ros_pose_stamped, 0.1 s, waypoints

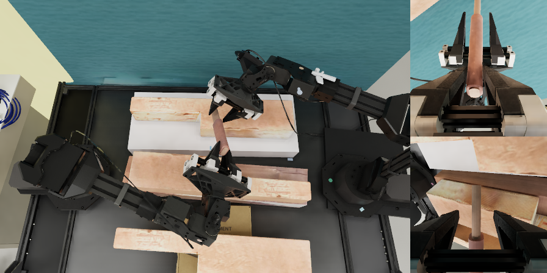R 140 1 239, -18 52 -84, -22 -85 -48, 42. L 22 -3 300, 95 -9 -31, 23 86 46, 18. Camera -182 29 915, 35 1 -94, 2 -100 0
right_pose: {position: {x: 0.1402, y: 0.0005, z: 0.2393}, orientation: {x: -0.955, y: 0.084, z: 0.116, w: 0.261}}
right_gripper: {position: 0.0422}
left_pose: {position: {x: 0.0220, y: -0.0029, z: 0.3004}, orientation: {x: 0.238, y: 0.774, z: 0.119, w: 0.575}}
left_gripper: {position: 0.0177}

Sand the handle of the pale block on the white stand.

right_pose: {position: {x: 0.1601, y: -0.0188, z: 0.2593}, orientation: {x: -0.956, y: 0.084, z: 0.111, w: 0.259}}
right_gripper: {position: 0.0420}
left_pose: {position: {x: 0.0260, y: -0.0008, z: 0.3005}, orientation: {x: 0.236, y: 0.783, z: 0.120, w: 0.563}}
left_gripper: {position: 0.0000}
